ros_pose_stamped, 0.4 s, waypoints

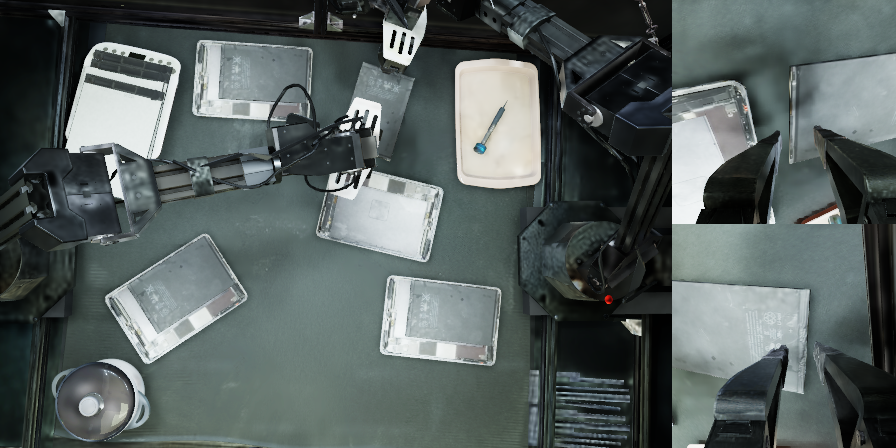R 344 -147 28, -22 17 -96, 94 -24 -25, 18. L 189 -107 24, 24 -18 -95, 93 -25 28, 23. Camera 6 -12 840, 7 -6 -100, 0 -100 6
right_pose: {position: {x: 0.3435, y: -0.1474, z: 0.0275}, orientation: {x: -0.788, y: -0.600, z: 0.034, w: 0.135}}
right_gripper: {position: 0.0176}
left_pose: {position: {x: 0.1893, y: -0.1074, z: 0.0241}, orientation: {x: 0.789, y: 0.596, z: 0.044, w: 0.145}}
left_gripper: {position: 0.0231}

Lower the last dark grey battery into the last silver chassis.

right_pose: {position: {x: 0.3384, y: -0.1505, z: 0.0103}, orientation: {x: -0.789, y: -0.597, z: 0.053, w: 0.133}}
right_gripper: {position: 0.0187}
left_pose: {position: {x: 0.1895, y: -0.1057, z: 0.0145}, orientation: {x: 0.790, y: 0.596, z: 0.048, w: 0.138}}
left_gripper: {position: 0.0217}
